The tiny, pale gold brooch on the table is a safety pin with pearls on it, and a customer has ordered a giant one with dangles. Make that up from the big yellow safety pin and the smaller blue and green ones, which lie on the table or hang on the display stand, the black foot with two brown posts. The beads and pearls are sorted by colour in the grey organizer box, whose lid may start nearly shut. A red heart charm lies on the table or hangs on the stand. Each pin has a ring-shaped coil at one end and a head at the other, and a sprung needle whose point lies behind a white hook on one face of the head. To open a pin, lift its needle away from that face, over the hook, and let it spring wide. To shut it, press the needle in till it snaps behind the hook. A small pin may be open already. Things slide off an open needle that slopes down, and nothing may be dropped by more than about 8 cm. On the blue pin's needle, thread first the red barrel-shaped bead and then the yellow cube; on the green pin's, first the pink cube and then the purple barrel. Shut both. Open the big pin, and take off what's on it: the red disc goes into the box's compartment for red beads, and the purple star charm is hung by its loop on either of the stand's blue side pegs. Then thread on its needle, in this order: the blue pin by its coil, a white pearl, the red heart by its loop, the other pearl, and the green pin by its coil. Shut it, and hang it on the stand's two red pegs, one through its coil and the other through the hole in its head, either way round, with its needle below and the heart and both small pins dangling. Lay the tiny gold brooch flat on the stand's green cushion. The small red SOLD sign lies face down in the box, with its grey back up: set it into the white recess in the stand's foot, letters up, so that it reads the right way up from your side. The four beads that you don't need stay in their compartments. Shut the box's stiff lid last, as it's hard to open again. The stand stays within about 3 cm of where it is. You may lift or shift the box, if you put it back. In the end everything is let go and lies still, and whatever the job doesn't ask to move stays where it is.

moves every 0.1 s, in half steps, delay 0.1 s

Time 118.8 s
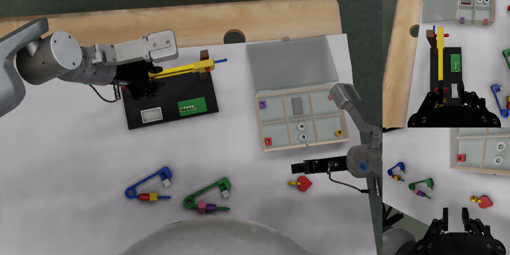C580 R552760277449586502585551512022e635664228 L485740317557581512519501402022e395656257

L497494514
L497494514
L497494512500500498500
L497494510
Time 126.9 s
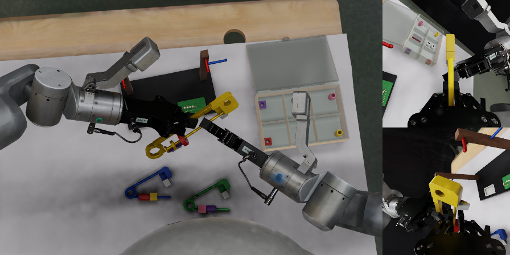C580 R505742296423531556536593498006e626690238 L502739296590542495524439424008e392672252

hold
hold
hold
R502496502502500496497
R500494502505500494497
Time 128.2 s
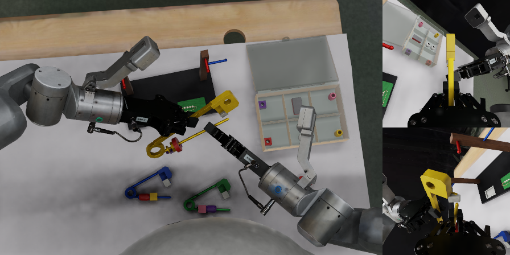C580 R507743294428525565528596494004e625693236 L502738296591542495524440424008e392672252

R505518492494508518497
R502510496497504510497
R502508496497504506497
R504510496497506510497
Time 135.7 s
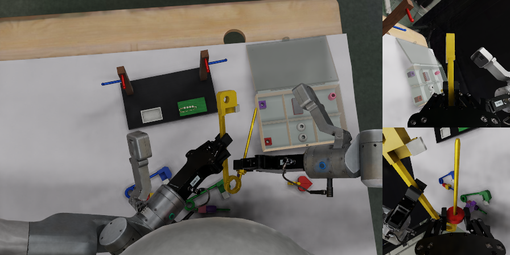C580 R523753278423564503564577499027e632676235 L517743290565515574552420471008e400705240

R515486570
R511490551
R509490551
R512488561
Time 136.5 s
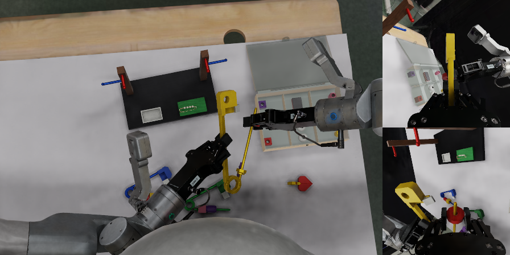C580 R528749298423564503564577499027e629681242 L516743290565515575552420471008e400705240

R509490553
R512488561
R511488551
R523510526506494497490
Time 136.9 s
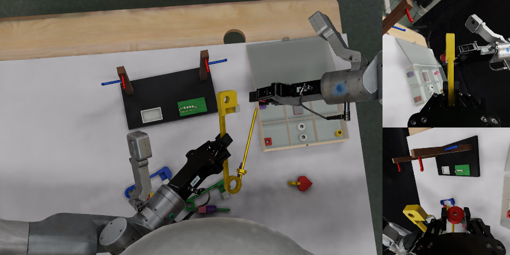C580 R530747309424564504564576499027e626683246 L517743290565515574552420471008e400705240

R545534513509484493490
R547536513509486493490
R533542487503492486490
R523546466500494482490
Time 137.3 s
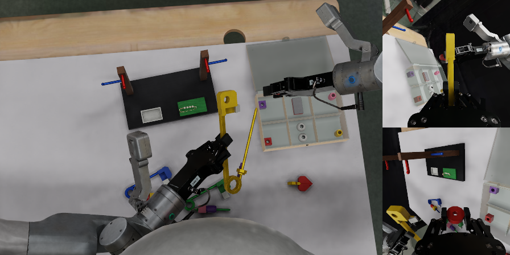C580 R538753312427568501568572509027e625684248 L517743290565515574552420471008e400705240

R520544460500496482490
R513526475499498490490
R509520475499498492490
R509522475499500492490
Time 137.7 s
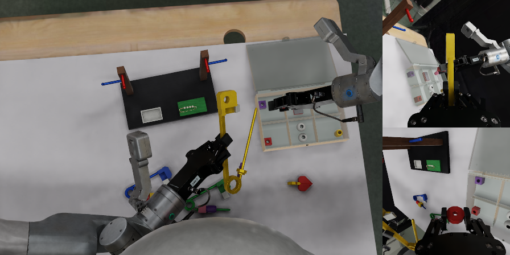C580 R542760307434575500575565511027e626683246 L517743290565515574552420471008e400705240

R507522473497500492490
R504518476497500492490e504486500
R502514480499498494490e504486502
R505508488
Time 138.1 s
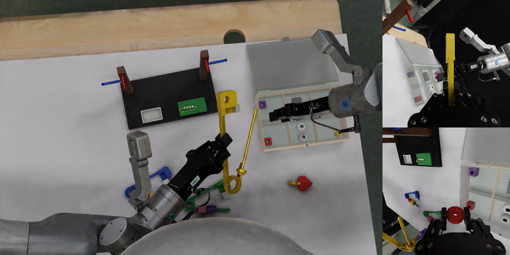C580 R543764302439579498579561510027e627682245 L517743290565515574552420471008e400705240

R505508490500500496490
R503508488
R501510486498500496490
R503512486
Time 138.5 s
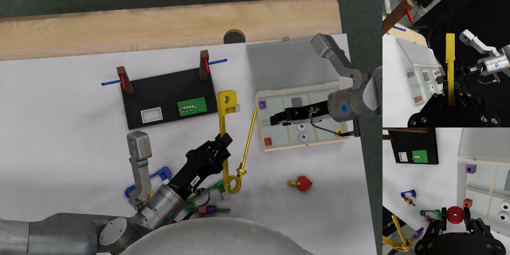C580 R544765301441581499580559510027e627681245 L517743290565515574552420471008e400705240

R499506490
R501504492
R500502496
hold
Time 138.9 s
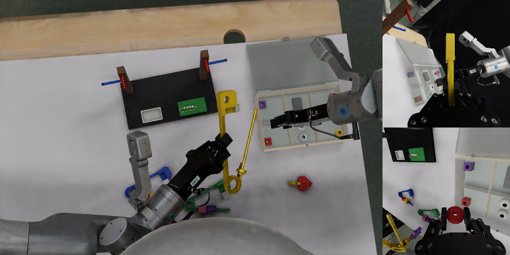C580 R544766300442581498581558510027e627681245 L517743290565515574552420471008e400705240

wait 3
R498518498
R498536498
R496528496
R498524496
R498526500
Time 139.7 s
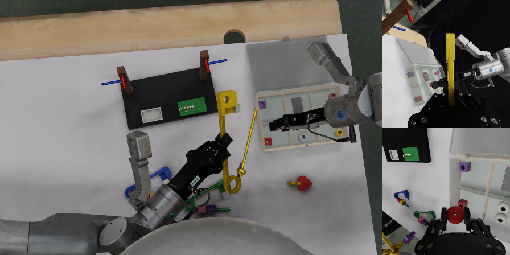C580 R544771299442581498581558510027e627683245 L517743290565515574552420471008e400705240

R498520498
R498516498
R498518500
R498520498
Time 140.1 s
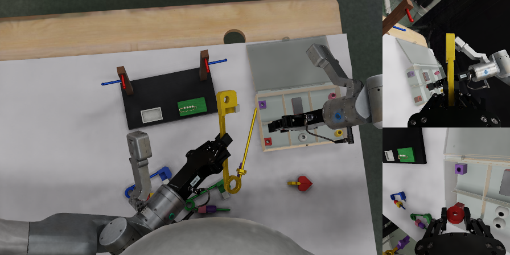C580 R544775299442581498581558510027e626685246 L517743290565515574552420471008e400705240

R498510500
R500510500
R498512500
R498514498
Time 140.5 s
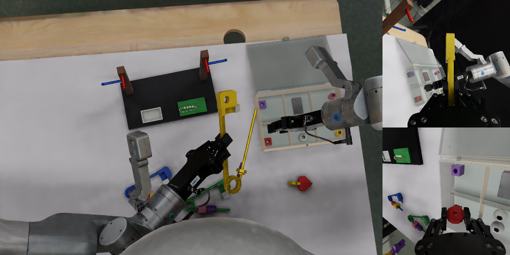C580 R544777299442581498581558510027e625686246 L517743290565515574552420471008e400705240

R498512500
R498510500
R498506500500500498514
R498504498500500498508
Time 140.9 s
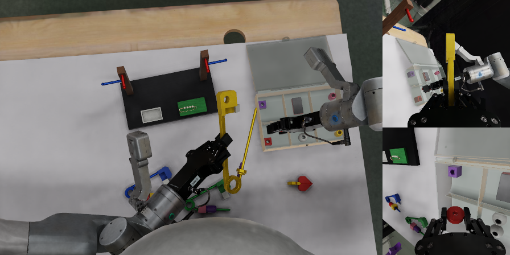C580 R544779299442582498581558510027e625687247 L517743290565515574552420471008e400705240

R498500500500500500506
hold
hold
hold
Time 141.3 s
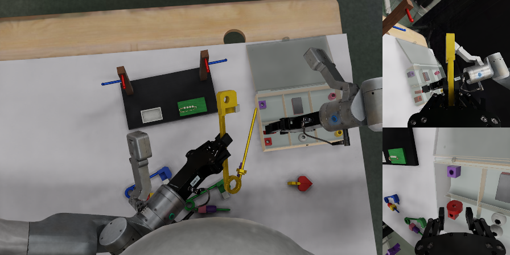C580 R544780299443582498581557510035e625687247 L517743290565515574552420471008e400704241

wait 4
R498470500 L500494500502508502493
R498440500 L498488502504516504493
R503440506 L493486507504514504493
R492444501510494505492 L493486507504514504493
R479438494515490510492 L495484506504518504493
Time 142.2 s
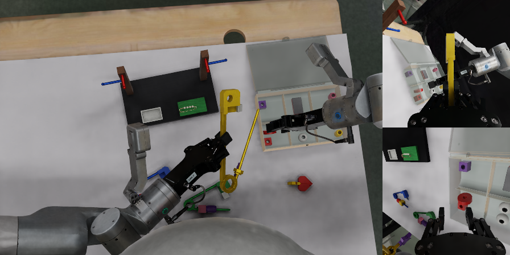C580 R543770298442581498581558511033e627683245 L517741290571516568551422465008e397700241

R482452496513494507494 L493486507504512502493
R478466496519492510500 L491484509506512505493
R465468490527486515500 L495484506505520507493
R463470484526482517500 L491478509505522507493
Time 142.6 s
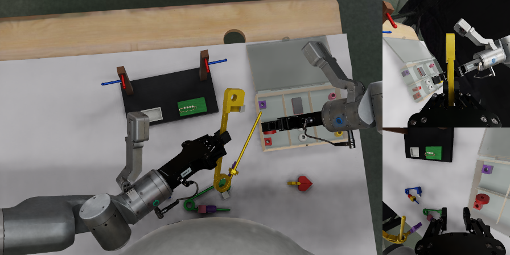C580 R537761297435576504575562524027e629680242 L516739290579517559549424457008e393695241

R465474486526482519500 L491478513505520507493
R469478489526484519500 L491476513507520507493
R471482487526484517500 L491478511508520505493
R471484487526484517500 L491478513506520505493
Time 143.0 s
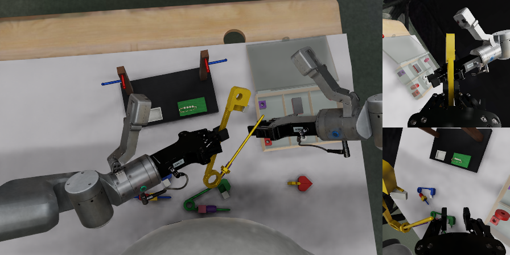C580 R530756296425565509561564546027e630679239 L515735291587519546544428447008e390687241

R471484487526482519500 L491480513505520507493
R473484487526482517500 L490478515507520507493
R473486489526484517500 L491478513507520507493
R469486489526482519500 L493478513505520507493
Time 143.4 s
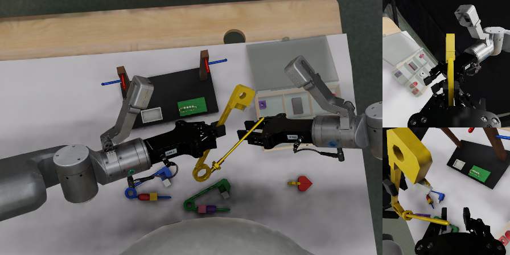C580 R524752294416553511546559566027e630679239 L514732292592521533538431438008e388682242

R471488489526482519500 L493478513505522507493
R473486493526484517500 L493478513507522507493
R473486491526482517500 L493478511507520507493
R471486491526482519500 L495478510508520505493
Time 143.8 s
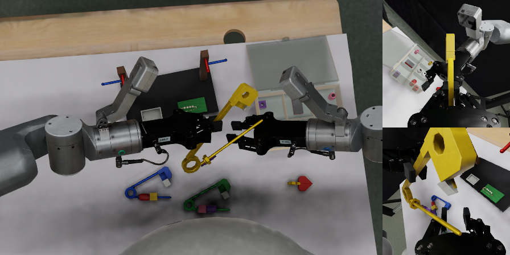C580 R518748292408539509529549582027e629682240 L513729293595525518531435430008e388677245

R471486493526482519500 L495478512506522505493
R471486491526482519500 L495480512505522507493
R471486493526484519500 L495478512507522507493
R471486491526484517500 L495478510507522507493
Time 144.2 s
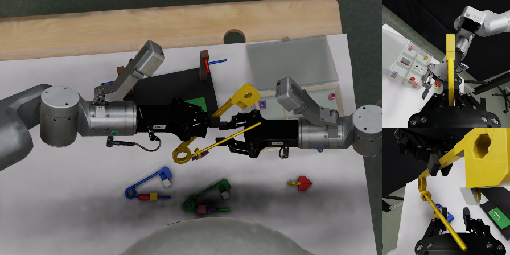C580 R512744290403524503511534593027e626687242 L512725294596529504521438424008e390673249

R471486491526482517500 L495478512507520507493
R473486493524484517500 L495480510506520505493
R476488498523486514500 L495484508504516504493
R482488498519490512500 L497488508504512504493
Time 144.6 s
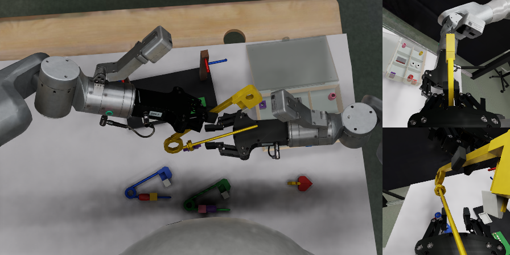C580 R506742288401513494497517598027e622693245 L510722295594533490512442420008e393670253

R490492503509494507500 L499490506504508502493
R492494501508496505500 L500492504502506502493
R490492501511494507500 L498492502502508502493
R488490499511494507500 L498490504502508502493
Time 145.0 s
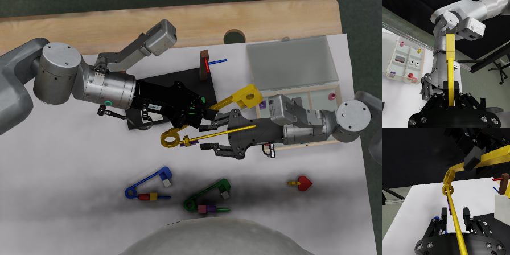C580 R504741288401508490491509599027e620695247 L510720296592535485508443418008e394668256

R490492501511494507500 L498492504502508502493
R490490501511494507500 L498492504504508502493
R492494503508496505500 L500494504502506500493
R496496502 L500496502
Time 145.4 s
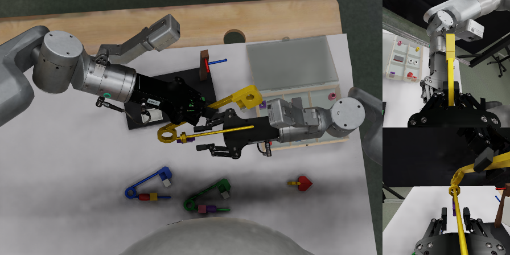C580 R502739287401504486486502599027e618697249 L510719296591537481505445417008e396667257

hold
hold
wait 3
R492498501505502492500
R484498500510504483500
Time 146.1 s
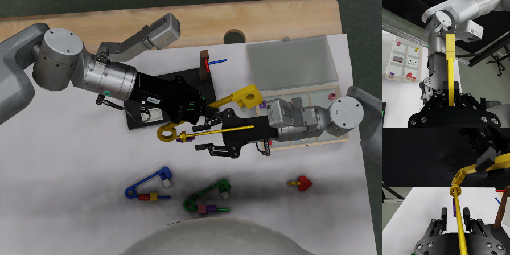C580 R501739287401505486486500599027e617698249 L510719296591536480504445417008e396667258

R482496498507502489500
R484498496
R486504497
R490502497
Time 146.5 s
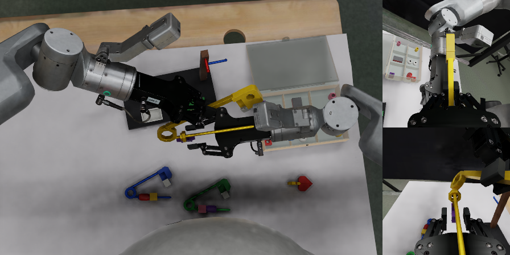C580 R498739287401511488487497599027e618696250 L510719296591536480504445417008e396667258

R490502497
R488504497
R486504497
R486504497
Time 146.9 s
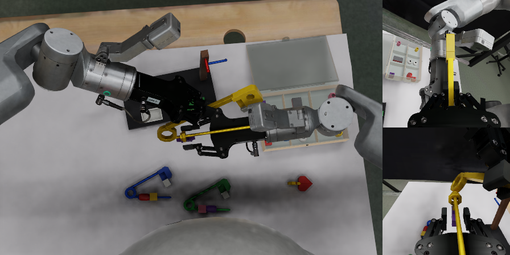C580 R496739287401511488487497599027e617697250 L510719296591536480504445417008e396667258

R492502497498500500474
R498502498498500500474
R500502500498500498485
R500502500500500498494
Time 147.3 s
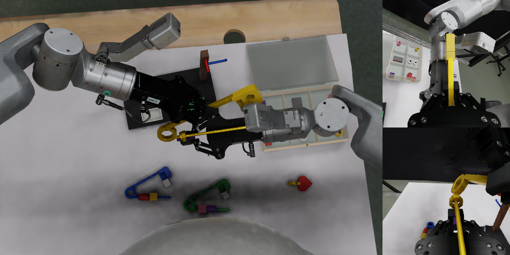C580 R495739287401511488487497599007e616698251 L509719296591537480504445417008e396667258

R500502498500500500494
R500502498500500500494
hold
hold
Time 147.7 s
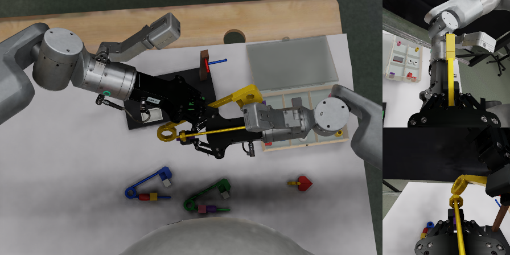C580 R495739287401512488487497599007e617697251 L509719297591537480504445417008e396667258

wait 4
R518498500
R536492504
R558490508
R569490511
R553494509
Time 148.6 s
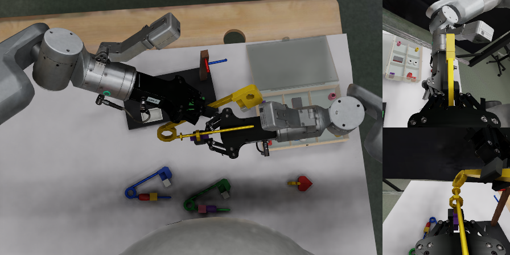C580 R503738287402512487487498599007e620694248 L509719296591536480504445417008e396667258

R553494511
R563490510
R553494511
R553494511
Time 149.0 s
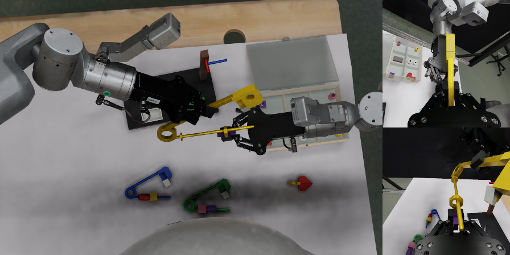C580 R514737289402512487487498599008e624689245 L509719296591536480504445417008e396667258

R563490510
R553494511
R551494509
R563490508
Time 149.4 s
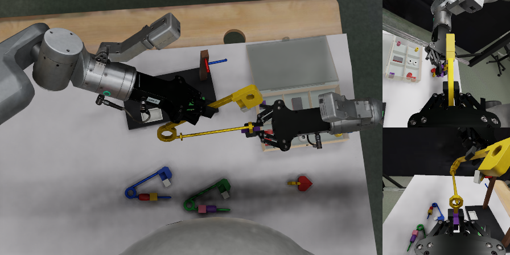C580 R525735290402512487487498599008e627685243 L509719296591536480504445417008e396667258

R553494511
R517518530498506498493
R491536547496508498493
R483540555496508498493
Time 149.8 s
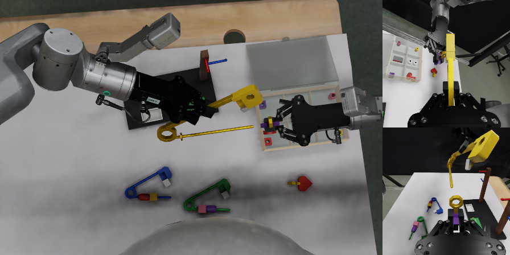C580 R532737294401513490489499599008e627685242 L509719296591536480504445417008e396667258

R482542557498508496493
R484544557498508496493
R483542555496508496493
R483542555496508496493
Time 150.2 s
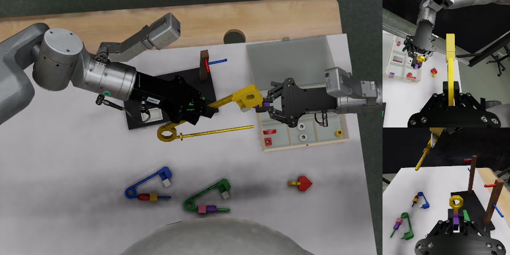C580 R529746305401516495495502600008e621692249 L509719296591536480504445417008e396667258

R482542557498508498493
R483542555498508498493
R483542553496508496493e460518540
R483542555496508496493e456516540
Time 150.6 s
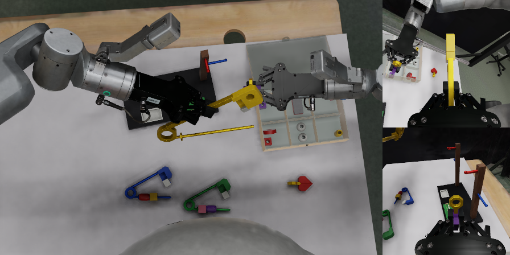C580 R526756316402519501502504600008e614698255 L509719296591536480504445417008e396667258

R483536553498508496493
R487520533
R491518527498504500493
R491518527
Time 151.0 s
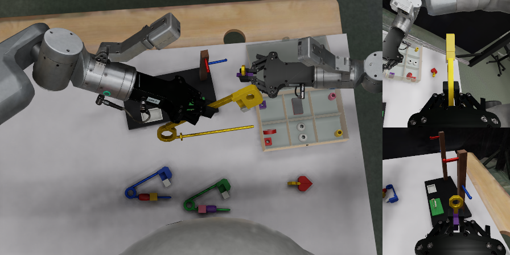C580 R524762324402522505506506600008e607701260 L509719296591536480504445417008e396667258

R489516527500502498493
R492512523500504498493
R494510520
R495508514
